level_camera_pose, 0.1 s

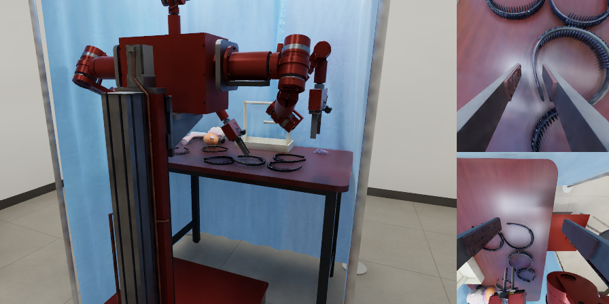R 337 211 1139, -1 100 1, -41 0 -91, 94. L 88 353 1387, 54 84 -10, -17 0 -98, 31. Camera 387, 0 25 97, 100 0 0
R584553535499600501459500409094 L522588597554584490483500402031

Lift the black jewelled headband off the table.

L524592596554584491483500401030
